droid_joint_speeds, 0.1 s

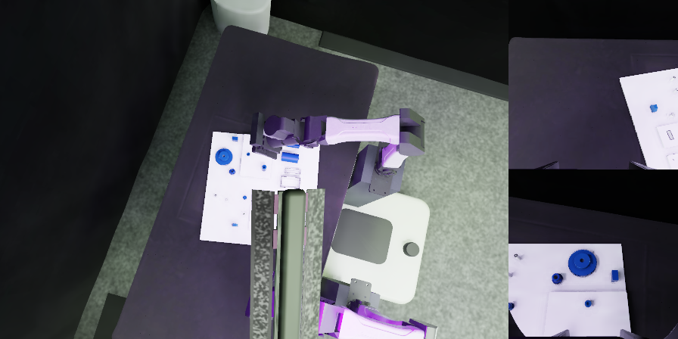R joints 9 96 76 -26 1 0, 434 -183 134, 69 10 -72, 15 -99 2, 53. L joints 0 72 71 -41 1 1, 334 245 212, 73 -2 -68, -3 -100 0, 73. Camera 382 144 1338, 5 -20 -98, -97 -25 1

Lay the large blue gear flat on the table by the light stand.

[0.05, 0.67, 0.40, 0.23, -0.01, 0.00, 0.28, 0.00, 0.00, 0.00, 0.00, 0.00, 0.00, 0.01]
